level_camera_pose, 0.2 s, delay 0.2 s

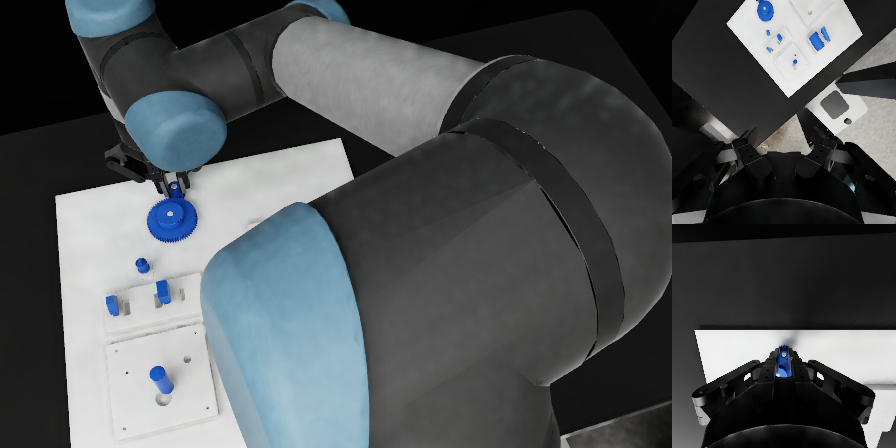R -202 717 484, 0 100 0, 97 0 25, 14. L -285 433 96, -2 100 0, 90 2 -44, 85. Camera 757, 1 86 51, 100 -1 0
R449679371500600500597500525014 L429608274498600500590502456085

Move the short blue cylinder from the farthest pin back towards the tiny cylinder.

R449670371500600500597500525000
